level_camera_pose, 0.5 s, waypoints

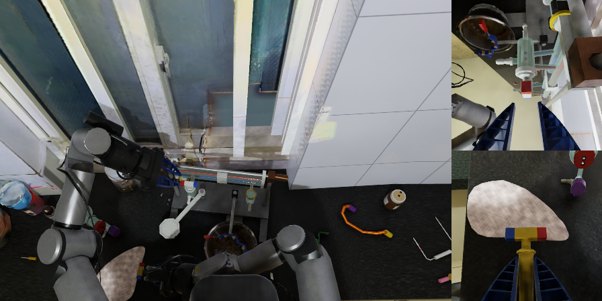R -261 1254 185, -74 64 19, 14 -13 98, 17. L -159 991 412, 71 70 -8, 12 -1 99, 27. Camera 1316, -1 89 45, 100 2 0
R435813296426564519514487598017 L460748353571570492512499599027

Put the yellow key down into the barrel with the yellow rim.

R447773308402521501503510599000 L460748353571570492512499599028
